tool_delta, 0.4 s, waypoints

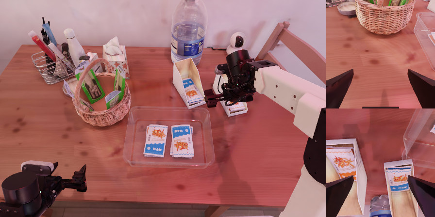R 208 579 459, -9 92 38, -98 -2 -20, 84. L -278 604 229, 12 57 82, 99 -6 -11, 88. Camera 696, 0 80 59, 100 0 0

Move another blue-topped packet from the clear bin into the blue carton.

R582638505509504516502 L500500500
